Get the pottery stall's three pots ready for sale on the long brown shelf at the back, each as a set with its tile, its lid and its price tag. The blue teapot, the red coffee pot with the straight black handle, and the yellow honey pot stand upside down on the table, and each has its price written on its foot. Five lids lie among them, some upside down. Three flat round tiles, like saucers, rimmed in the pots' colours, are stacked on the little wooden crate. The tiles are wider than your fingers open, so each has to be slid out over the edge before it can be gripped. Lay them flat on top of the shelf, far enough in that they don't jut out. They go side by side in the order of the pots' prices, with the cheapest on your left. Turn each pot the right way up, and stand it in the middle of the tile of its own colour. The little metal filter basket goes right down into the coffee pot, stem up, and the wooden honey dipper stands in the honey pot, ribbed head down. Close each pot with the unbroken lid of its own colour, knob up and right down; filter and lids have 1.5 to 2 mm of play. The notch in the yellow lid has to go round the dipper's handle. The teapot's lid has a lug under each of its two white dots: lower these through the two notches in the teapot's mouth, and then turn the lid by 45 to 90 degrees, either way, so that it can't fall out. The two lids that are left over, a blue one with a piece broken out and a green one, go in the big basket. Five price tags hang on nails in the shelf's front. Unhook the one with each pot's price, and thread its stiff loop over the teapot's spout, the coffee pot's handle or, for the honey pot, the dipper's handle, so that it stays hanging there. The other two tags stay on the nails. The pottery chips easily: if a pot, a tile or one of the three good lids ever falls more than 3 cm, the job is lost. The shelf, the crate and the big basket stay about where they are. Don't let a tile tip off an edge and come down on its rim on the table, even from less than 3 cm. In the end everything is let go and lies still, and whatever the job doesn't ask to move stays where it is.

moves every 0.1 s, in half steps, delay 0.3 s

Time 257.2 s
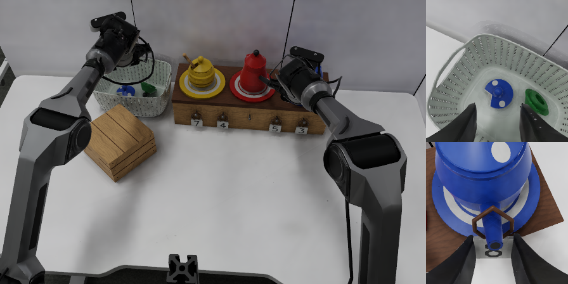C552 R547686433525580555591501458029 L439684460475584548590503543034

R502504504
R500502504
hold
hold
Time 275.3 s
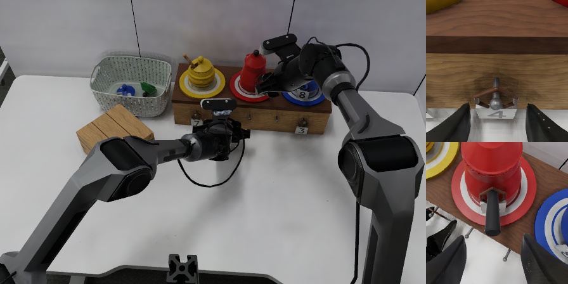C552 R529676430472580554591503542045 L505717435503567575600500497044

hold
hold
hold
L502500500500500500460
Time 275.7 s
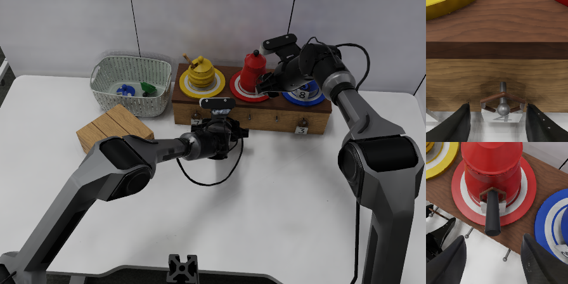C552 R529676430472580554591503542045 L504717436502567575600501497044

L500500498500500500460
L500500498500500500471
L500502498500500500472
L502496498498502500472
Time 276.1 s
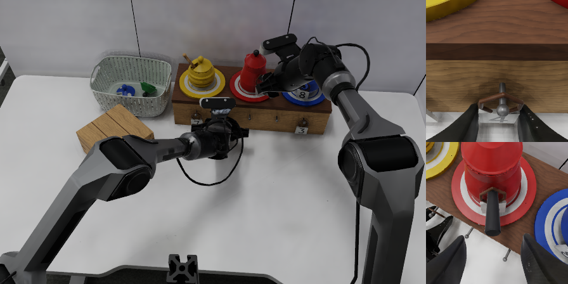C552 R529676430472580554591503542045 L504717436502566575600500496030

L502490498
L504486498
L504482498
L504482500
L504484500
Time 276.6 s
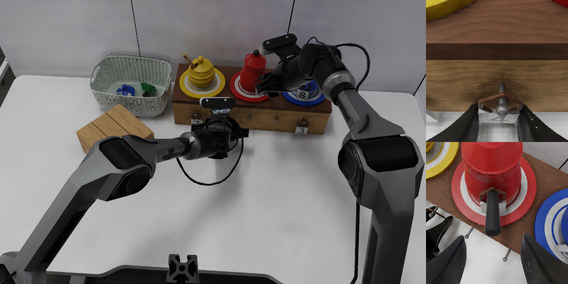C552 R529676430472580554591503542045 L504717436502567574600501496030

L504484484
L505486467
L502484454502502502490
L499486448
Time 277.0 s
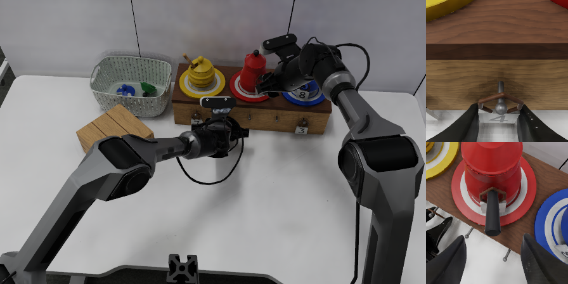C552 R529676430472580554591503542045 L504717436502568573600501496030

L483466449501510514490
L467444451502518524490
L442414457506528542490
L424394463507536554490
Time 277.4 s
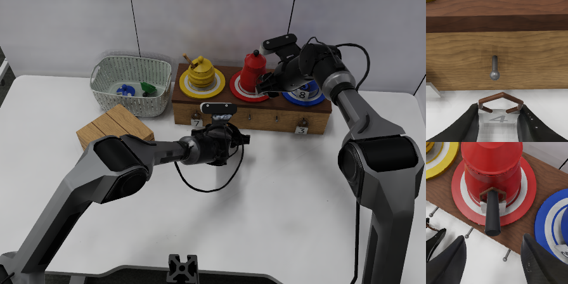C552 R529676430472580554591503542045 L505716428503568573600502494030

L416384478508540564490
L411384492509542569490
L413390516509540569490
L417396532509538569490
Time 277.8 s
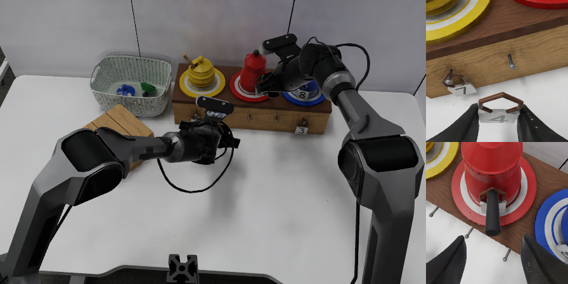C552 R529676430472580554591503542045 L496702421502567574594523476030

L428404547506536568490
L437404558506536566490
L446408567504536562490
L450414571502538562490
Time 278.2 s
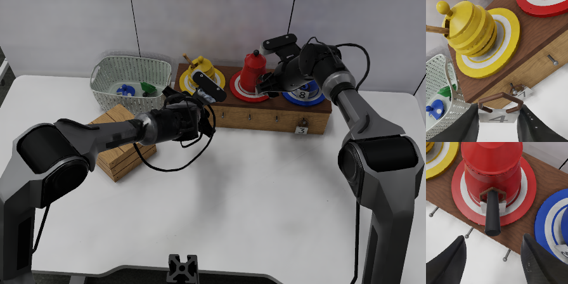C552 R529676430472580554591503542045 L481681426496563578567560455030

L455426573500540560490
L459444572498542560490
L467464571498548560490
L474476569498552560490
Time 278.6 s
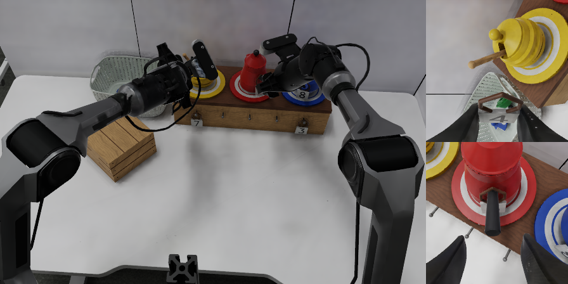C552 R529676430472580554591503542045 L473665439493559581532578446030

L484492560498556558490
L491504551499556556490
L502518538499554548490
L511526529500550542490
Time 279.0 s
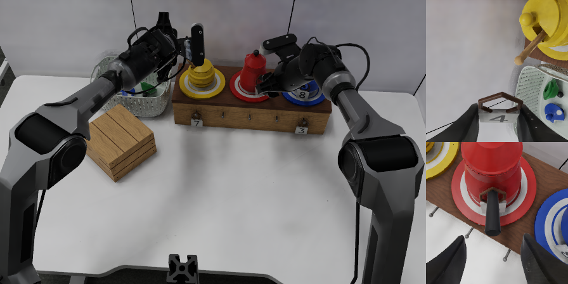C552 R529676430472580554591503542045 L468659451497558581494581442030

L516524519503542530490
L517520510502532522490
L513512507503520512490
L506508503500510504490
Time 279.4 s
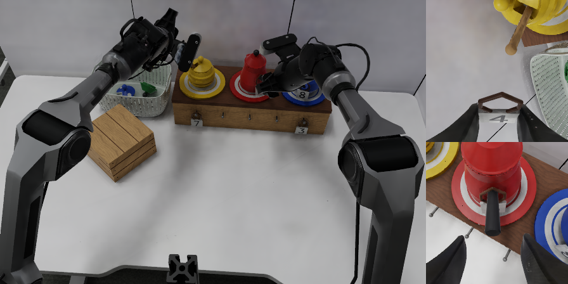C552 R529676430472580554591503542045 L467661458506560580456573448030

L504506502
L502506500
L500506502
L500506502
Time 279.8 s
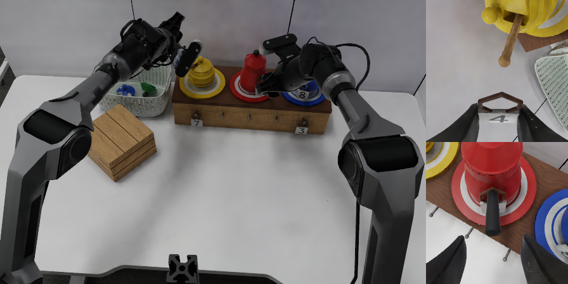C552 R529676430472580554591503542045 L469663459511560579445570455030

L500506500
L500504500
hold
hold
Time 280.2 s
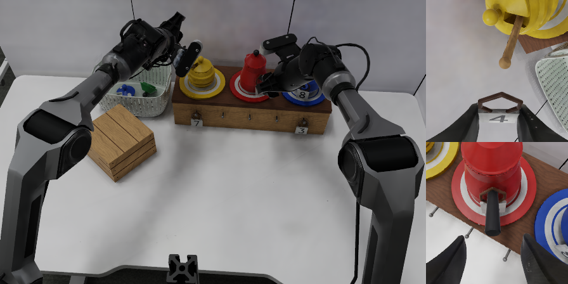C552 R529676430472580554591503542045 L469663459512560579445570455030

hold
L506502499
L510506501
L512510503
L515510507
L517506506
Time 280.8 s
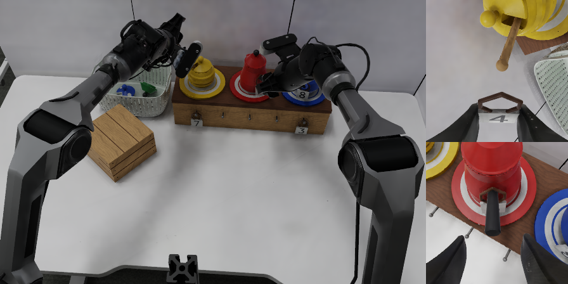C552 R529676430472580554591503542045 L469664459512561579445570454030

L516500504
L512494501
L510490501
L510490501
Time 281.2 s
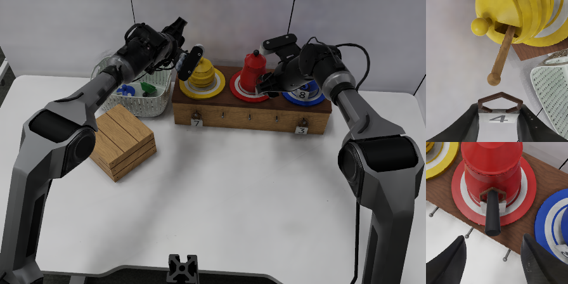C552 R529676430472580554591503542045 L471668460511562578446569453030

L512494503
L514498503
L516502504
L518504504
